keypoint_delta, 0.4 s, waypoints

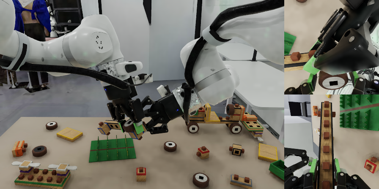R -21 355 632, -87 49 0, 49 87 1, 32. L -27 347 584, 32 93 -18, 62 -35 -70, 68. Camera 528, 0 36 93, 100 0 0

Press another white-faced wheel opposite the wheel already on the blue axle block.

R504505499516531500486476499 L453472532502501502498500514
